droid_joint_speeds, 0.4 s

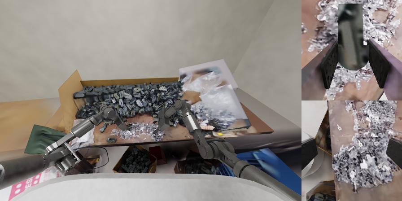R joints 148 -101 -89 -35 22 88 -80, 586 -31 126, 2 49 -87, 100 -2 1, 94. L joints -122 -84 133 -74 -32 74 13, 622 223 73, 20 -30 -93, -79 -62 3, 34. Torso joints 286. Base. Camera 58 1 858, 77 0 -64, 1 -100 1

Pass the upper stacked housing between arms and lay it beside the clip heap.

[0.00, 0.00, 0.00, 0.00, 0.00, 0.00, 0.00, 0.00, -0.13, -0.29, 0.03, 0.29, -0.28, 0.00, 0.87, 1.00, 0.000, 0.000, 0.000, 0.000]
